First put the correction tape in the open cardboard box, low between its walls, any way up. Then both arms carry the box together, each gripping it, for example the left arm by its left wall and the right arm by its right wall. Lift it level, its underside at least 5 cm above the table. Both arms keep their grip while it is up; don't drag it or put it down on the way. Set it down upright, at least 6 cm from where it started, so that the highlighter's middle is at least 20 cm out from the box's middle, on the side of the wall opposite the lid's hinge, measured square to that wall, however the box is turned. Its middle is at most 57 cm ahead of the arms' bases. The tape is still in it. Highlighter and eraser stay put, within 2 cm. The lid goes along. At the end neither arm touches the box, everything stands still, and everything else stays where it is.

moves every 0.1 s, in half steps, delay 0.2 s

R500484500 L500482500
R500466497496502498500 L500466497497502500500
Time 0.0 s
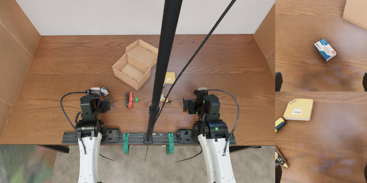C562 R569697347490559580599503510091 L446696349500560580600500500091

R499424496495502497500 L502424496495506497500
R499380498497502497500 L509378498497512497500
R497356503500500497500 L520350502500522497500
R494354502500496497500 L528348502502528499500
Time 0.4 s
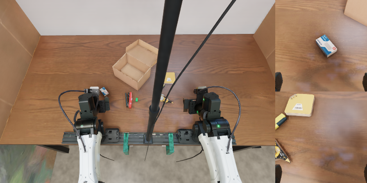C562 R568690345490564576599502511091 L445690347500565576600499501091

R488354502499490498500 L534350503503534497500
R484354503500484497500 L539350503504538499500
R475354505500476497500 L544350505506542500500
R473356505500470497500 L546350505507544502500
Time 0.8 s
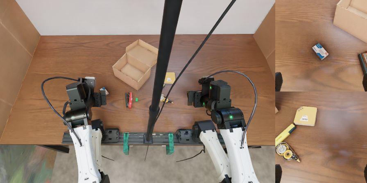C562 R567669344489569572599501514091 L449669345510569572599496490091

R468362506500468497500 L545356507508544501500
R465368506502464499500 L544362505510542502500
R470394505503468500500 L536388506510536502500
R474418504506474500500 L529412507513530502500
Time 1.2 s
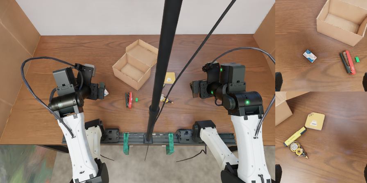C562 R564649344481573565596501527091 L455648344524571566596494472091

R482448500507482502500 L521446506510520502500
R486466499507488502500 L514466504508514501500
R490476498507492502500 L511478501507510499500
R493480498507494502500 L510478502507508499500
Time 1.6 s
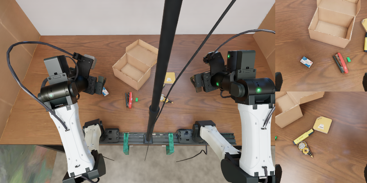C562 R561641345476574563594501535091 L458640344529570565593496463091

R494480500507496502500 L508478504508506501500
R494480500507496502500 L508478504507506499500
R496484498 L505484503506504500500
R497490500 L504490502
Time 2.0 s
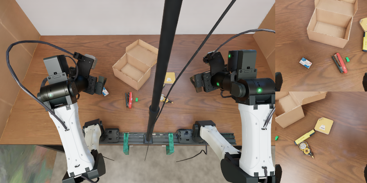C562 R561640345474573564593501537091 L459638344530569565592496461091

R500496500 L501496502
hold
hold
hold
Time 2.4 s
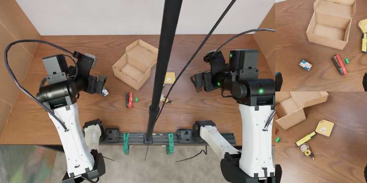C562 R560639345473572564593501537091 L459637344531568566592497460091

hold
R494512502497498500500
R488524505495496497500
R475556511488490495495
R469586516482488491495
R460620521475486489491
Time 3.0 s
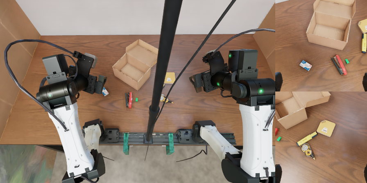C562 R558640345470572563591500543089 L459637344531568566591497460091

R453638524471484485494
R447652524469482482492
R447658524469480479494
R450660519471480478492
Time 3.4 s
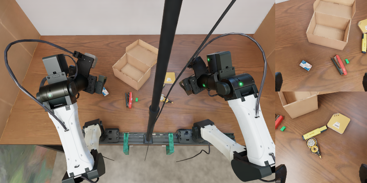C562 R548659348466581548583502555078 L459637344531568566591497460091

R455660515472480476495
R462656508475480477494
R471648503479480476500
R488626495485482479500
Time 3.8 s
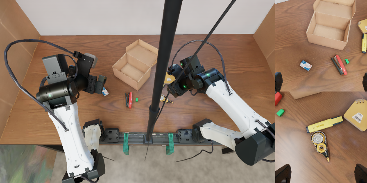C562 R538685353469590531576504565068 L459637344531568566591497460091

R501610489487484482500
R510580487494490487500
R510562487495492488500
R510540487495494491500
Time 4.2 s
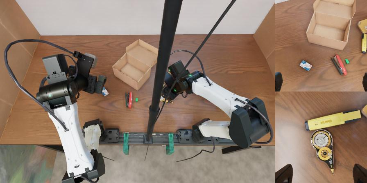C562 R535701353473593523571503571067 L459637344531568566591497460091

R508528488496496493500
R508522488498496494500
R509520489499498493500
R509520489499500493500
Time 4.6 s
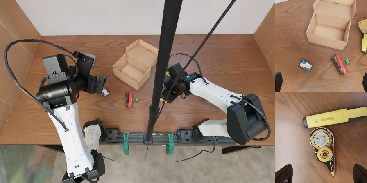C562 R536704353474594522569503572067 L459637344531568566591497460091

R509520489498500494500
R508516491
R505508496
R502506499
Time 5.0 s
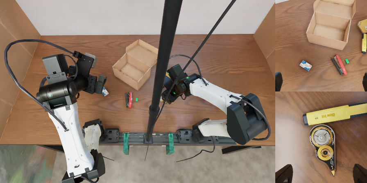C562 R537706351475595521569502572067 L459637344531568566591497460091

hold
hold
hold
hold
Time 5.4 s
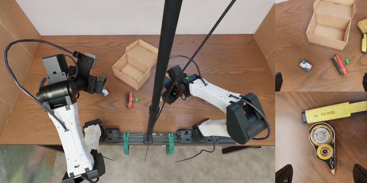C562 R537706351476595521569502572067 L459637344531568566591497460091

hold
R488516508
R479532515
R476550518499502498507
R480552514497504497507
R485546513496504498500
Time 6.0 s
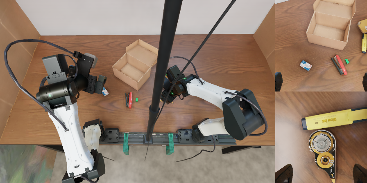C562 R533711354475594522567501574069 L459637344531568566591497460091

R491534511497506500500
R495528507
R498526501
R500524497
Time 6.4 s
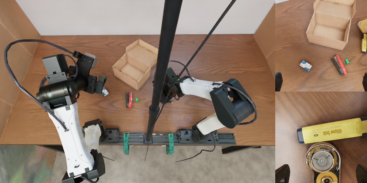C562 R531717356475595521567501574073 L459637344531568566591497460091

R500520497
R500518500
R500512500
R502514499
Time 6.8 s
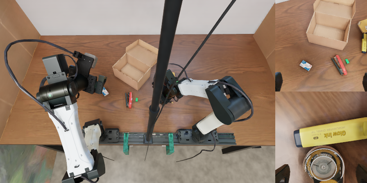C562 R531721356475595521568501574073 L459637344531568566592497460091

R502514499
R502512499
R502508499
hold
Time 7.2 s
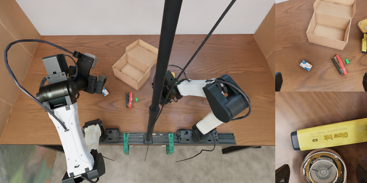C562 R531723356476595521568501574073 L459637344531568566592497460091

hold
hold
hold
R501500502500504500462
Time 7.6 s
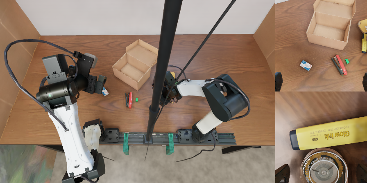C562 R531724356476595521568501573073 L459637344531568566592497460091

R500500500500502500462
R500500500500500500483
R500500500500500500489
R500500500500500500489
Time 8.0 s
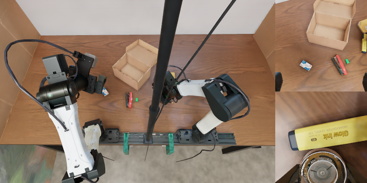C562 R531724356476595521569501572047 L459637344531568566592497460091

R500500500500500500489
R500488500
R500476500
R500444503
R494412508
R476370531510498505490
R462344548513498510490
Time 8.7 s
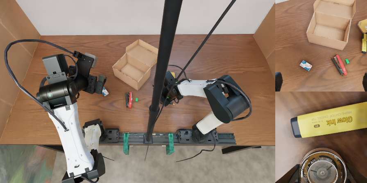C562 R533721352480597515569503572047 L459637344531568566592497460091

R439346567513496510490
R424356577513494510490
R406390593509492508490
R398424597505492503490
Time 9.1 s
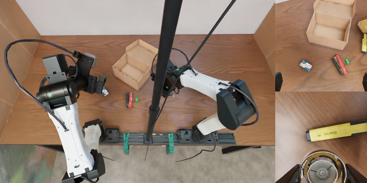C562 R526698361477596518568502574047 L459637344531568566592497460091

R391456603503492503490
R388472603503492503490
R388482606503492503490
R388488603503492503490
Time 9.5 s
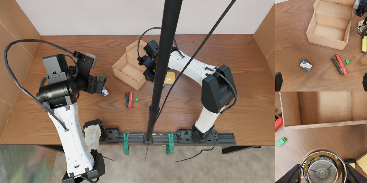C562 R508691378476595518564502577047 L459637344531568566592497460091

R402490591503492503490
R413490579505492503490
R437486559505492503490
R452486543505492503490
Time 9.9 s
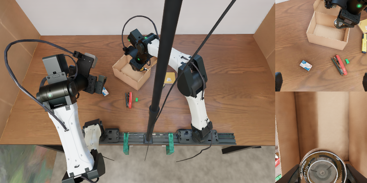C562 R491692394476596516562502579047 L459637344531568566592497460091

R475484524504494502490
R485486513504494502490
R494486505
R495486504
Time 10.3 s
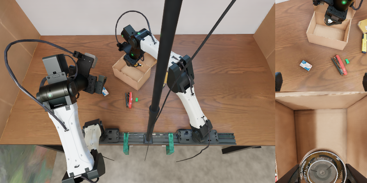C562 R486692399475595517561502579047 L459637344531568566592497460091

R496488501
R497490503
R497492503
R498496501
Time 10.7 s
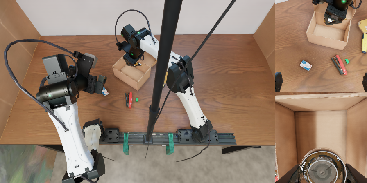C562 R485691399475595518560501580047 L459637344531568566592497460091

hold
hold
hold
R499514498
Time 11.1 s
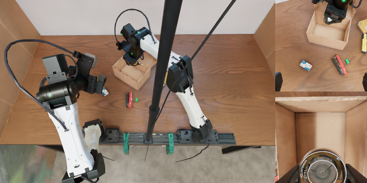C562 R485691399474595518559501581047 L459637344531568566592497460091

R499526496
R500556494
R502572487
R505568488
R507558489
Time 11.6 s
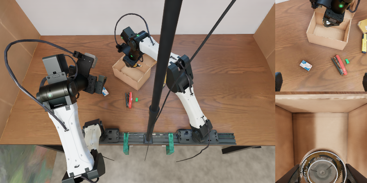C562 R485700400475595517558501581047 L459637344531568566592497460091

R506552492
R506544492
R505530493
R505526493
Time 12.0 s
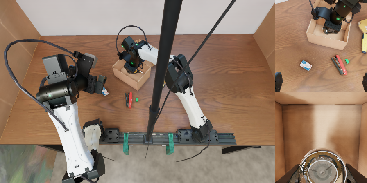C562 R485712399475595517558501581047 L459637344531568566592497460091

R503526495
R506530492
R506530492
R508530491
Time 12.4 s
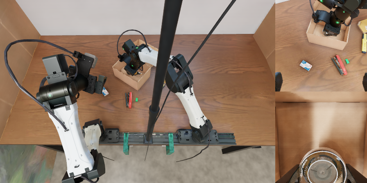C562 R485716399474595518558501581047 L459637344531568566592497460091

R508526491
R508528491
R506530492
R508534491
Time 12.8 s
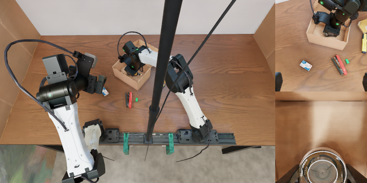C562 R485717399473595519558500581047 L459637344531568566592497460091

R507534489
R508530488
R508522491
R508518491
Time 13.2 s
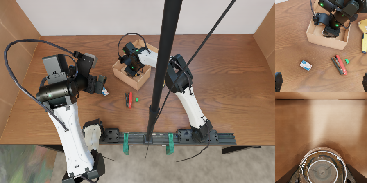C562 R484720399474595519558500581047 L459637344531568566592497460091

R508518491
R508518491
R506514492
R503506497
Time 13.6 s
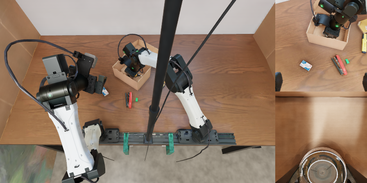C562 R485721398474595518558501581047 L459637344531568566592497460091

hold
hold
hold
R500500500498502501515
R500500500500502500515
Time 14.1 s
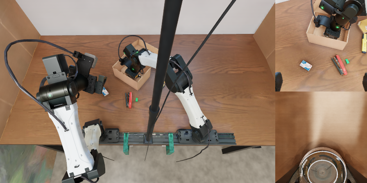C562 R485722398474595517558501581047 L459637344531568566592497460091

R500500500500500500510
hold
hold
hold
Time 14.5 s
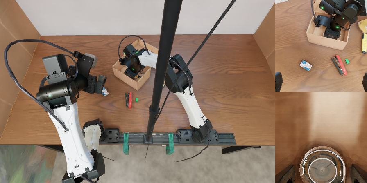C562 R485722398474595517559501581061 L459637344531568566592497460091

R497490503 L499506511
R494478505 L499512524497502500500
R495454507 L499530548491506502491
R491430511 L497550568486506502491
R489410512504504505500 L494572592479506502486
R489396515507508505500 L493584606474508504490
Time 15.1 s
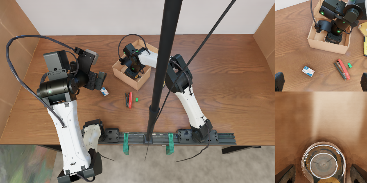C562 R486720397477596515559502581061 L460637352533567566589500455082

R490380513509536508500 L493590616474510506486
R492366512512560508500 L495592617475512508490
R498366504515584508500 L496594613478514511486
R504362505519596510500 L498586612482514513490
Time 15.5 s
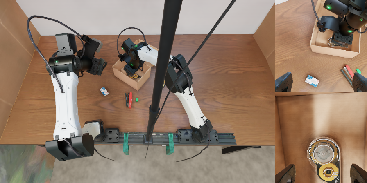C562 R486711396481597515568502573061 L459649373535575555587495451064

R517382496523604512495 L502578608486514512488
R531400490526608512495 L505574608491516511492
R546424474528610508493 L512578595492514512492
R555446466528612505495 L519584584493514511500
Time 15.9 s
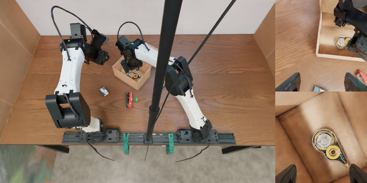C562 R487699394490595528593499536056 L459665392536582544583493445047

R562460458528612502492 L528586560494510508500
R564464459533610501495 L529586546495508507500
R560460465534602500494 L527578529495504507500
R553456473535592502500 L523580515491502505500
